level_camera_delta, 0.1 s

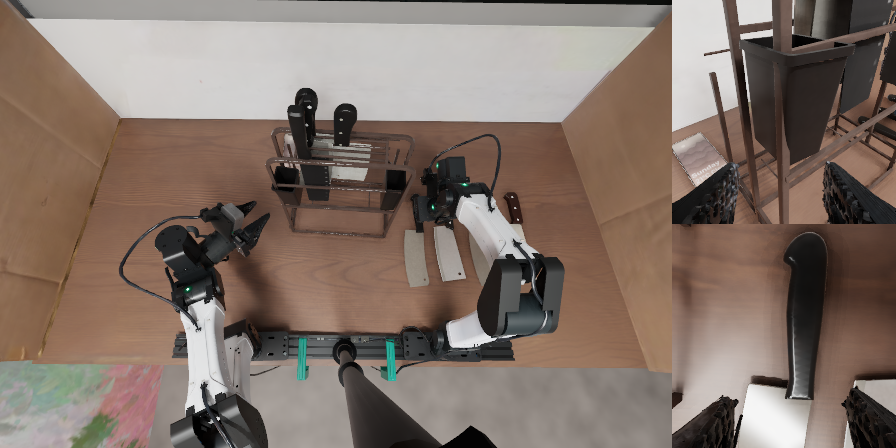R 266 798 367, -8 95 29, 99 5 10, 49. L -165 632 289, 66 11 74, 75 2 -66, 43. Camera 895, 1 93 38, 100 -1 0

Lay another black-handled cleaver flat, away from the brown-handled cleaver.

R492488485513489507501 L496455496505478494501
